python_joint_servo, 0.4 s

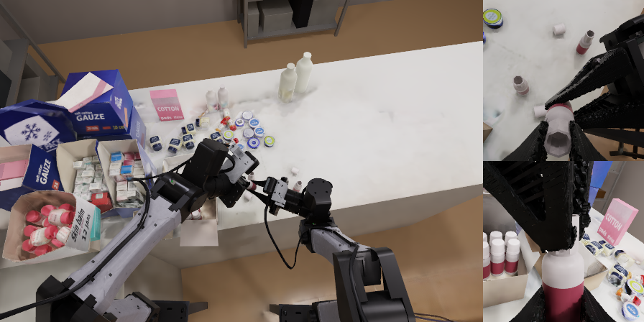R joints 7 93 29 52 -60 -26, 329 -42 156, 38 92 -12, 90 -34 27, 21. L joints -30 87 73 -37 18 9, 322 -20 201, 35 -57 -75, -75 -64 14, 17. Camera 52 -23 878, 44 1 -90, 3 -100 0
right.servo_j([0.124, 1.628, 0.501, 0.906, -1.050, -0.462])
right.gripper.move(0.021)
left.servo_j([-0.529, 1.521, 1.269, -0.646, 0.319, 0.162])
left.gripper.move(0.017)

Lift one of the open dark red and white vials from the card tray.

right.gripper.move(0.013)
left.servo_j([-0.532, 1.526, 1.278, -0.658, 0.312, 0.163])
left.gripper.move(0.036)
